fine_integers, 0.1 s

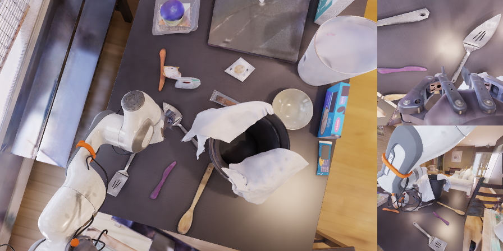R 585 196 110, -6 -29 -96, 99 -13 -2, 37. Camera 519 72 1431, 10 5 -99, 47 -88 0
58528,19552,11047,22018,19444,-3527,3734

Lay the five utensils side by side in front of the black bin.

64395,18820,7985,23614,16825,-4316,3753
